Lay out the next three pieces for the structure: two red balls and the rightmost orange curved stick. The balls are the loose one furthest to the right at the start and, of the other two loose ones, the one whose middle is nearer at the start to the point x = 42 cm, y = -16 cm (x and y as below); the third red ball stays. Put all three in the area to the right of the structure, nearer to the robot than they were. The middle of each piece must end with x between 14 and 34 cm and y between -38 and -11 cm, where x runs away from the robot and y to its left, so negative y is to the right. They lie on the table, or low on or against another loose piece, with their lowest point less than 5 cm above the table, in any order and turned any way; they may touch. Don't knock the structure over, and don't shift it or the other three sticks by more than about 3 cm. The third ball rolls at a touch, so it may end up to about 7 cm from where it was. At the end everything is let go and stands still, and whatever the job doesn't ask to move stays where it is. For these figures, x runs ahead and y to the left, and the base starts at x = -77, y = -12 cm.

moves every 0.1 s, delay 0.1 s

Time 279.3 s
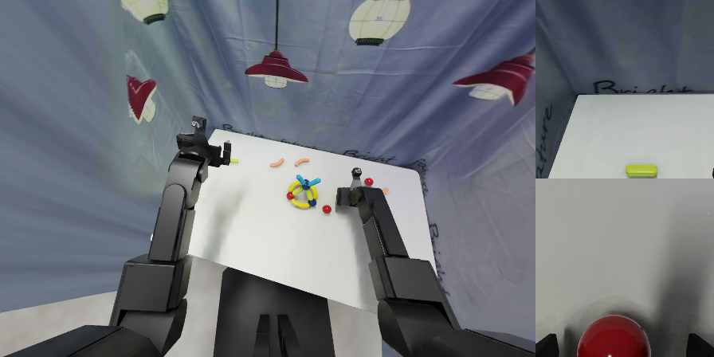C560 R579666319504593537600500491066e579608224 L456604344507538592598515487099e433608228

R499500501501500500460
R499501499500500500470
R500501499500500500488
R500500500500500500488
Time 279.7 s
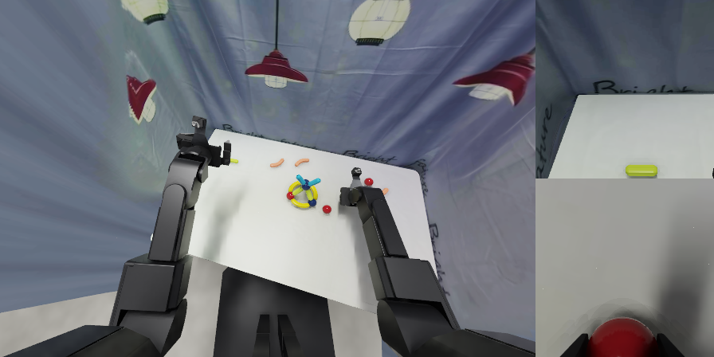C560 R579666319504593538600500491034e579608224 L456604344507538592598515487099e433608228

R500500500500501500488
R500488499
R500476499
R500461496
R500453490
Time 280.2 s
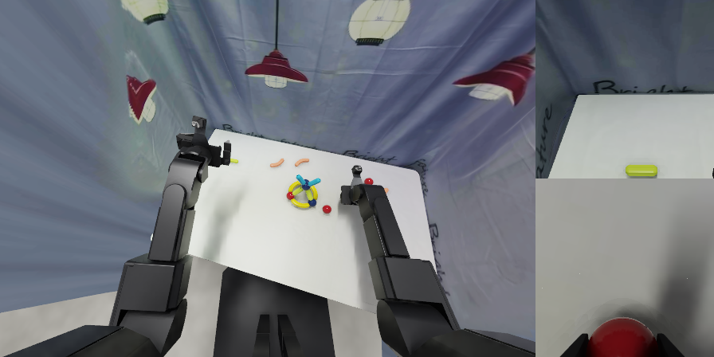C560 R578660319504593536600500491034e579608223 L456604344507538592598515487099e433608228

R502470489
R504490492
R505502493
R505504492
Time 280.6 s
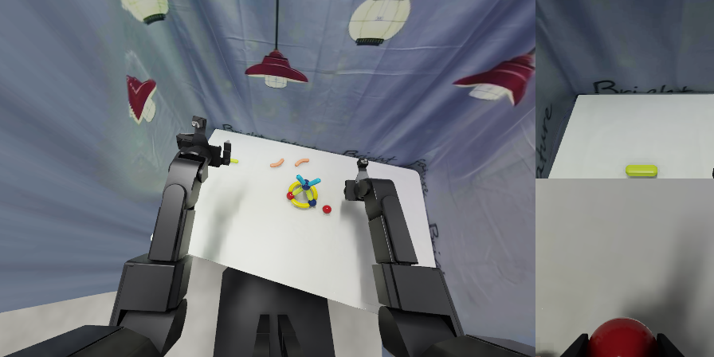C560 R577650318504592538600499492034e579608221 L456604344507538592598515487099e433608228

R504504493
R503501497
R502499500
R502499500
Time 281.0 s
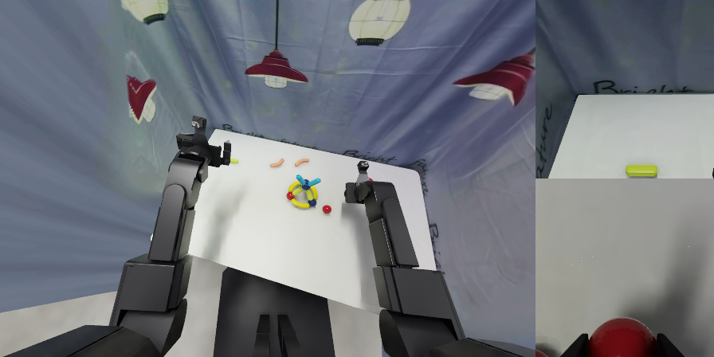C560 R577651316504593537600500491034e579608218 L456604344507538592598515487099e433608228

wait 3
R500499485
R499498470
R499499474
R497505475
R496506476
